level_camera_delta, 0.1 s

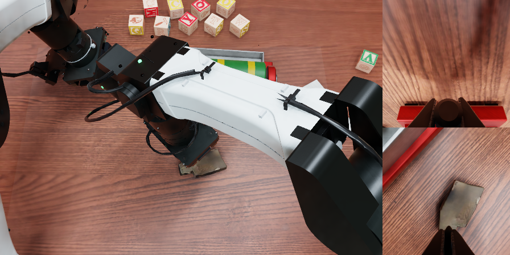R 1 634 262, 21 97 9, 66 -7 -75, 6. L -153 676 416, 38 92 -1, 8 -2 100, 18. Camera 715, 0 91 42, 100 0 0

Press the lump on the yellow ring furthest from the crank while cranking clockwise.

R490517487509500499495 L499511490495500501495
